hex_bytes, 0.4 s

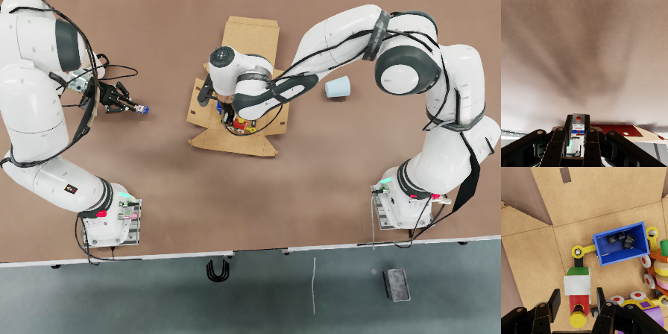R -78 1061 536, 2 100 0, 34 0 94, 52. L -470 1090 598, 77 61 -17, 21 0 98, 19. Camera 1139, -1 95 31, 100 1 0

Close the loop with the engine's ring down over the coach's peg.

8027FB82B800800800694800800800800800800CCA
